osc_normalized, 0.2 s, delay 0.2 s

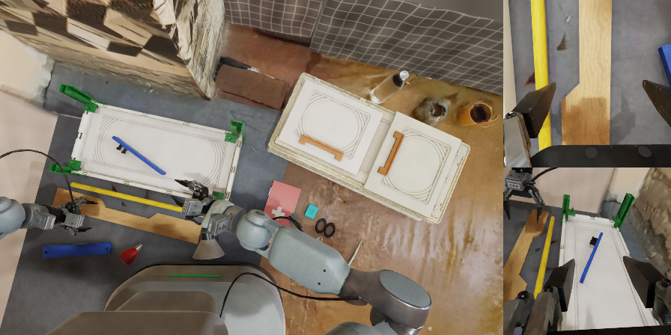R 313 51 269, 38 83 -41, 92 -28 29, 53. L 216 409 84, -8 -33 -94, -98 22 0, 90. Camera 303 -199 1137, 9 2 -100, 0 -100 -2

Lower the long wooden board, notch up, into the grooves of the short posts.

[0.000, 0.000, 0.000, 0.000, 0.000, 0.000, -0.07, -0.001, 0.004, 0.000, 0.000, 0.000, 0.000, -0.78]
